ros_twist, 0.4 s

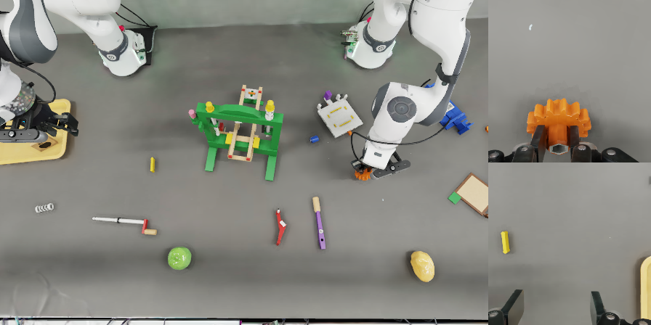R 469 -514 304, 0 0 -100, 0 -100 0, 60. L 519 427 52, 16 6 -99, 33 -94 -1, 23. Camera 827 39 1061, -32 -4 -95, 0 100 -4

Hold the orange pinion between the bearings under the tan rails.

right_twist: {linear: {x: 0.000, y: 0.000, z: 0.000}, angular: {x: 0.00, y: 0.00, z: 0.00}}
right_gripper: {position: 0.060}
left_twist: {linear: {x: 0.000, y: 0.000, z: 0.000}, angular: {x: 0.00, y: 0.00, z: 0.00}}
left_gripper: {position: 0.000}
